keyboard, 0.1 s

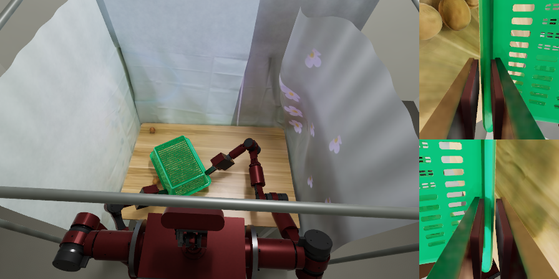R 11 1299 544, -77 50 -39, 45 87 23, 8. L -222 1297 427, 77 50 40, 44 -86 23, 8. Camera 1393, 1 86 51, 100 -2 0

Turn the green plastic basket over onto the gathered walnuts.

R> a3 f2 s1 i1 l1 x8 L> a3 f2 s3 k1 j1 x8
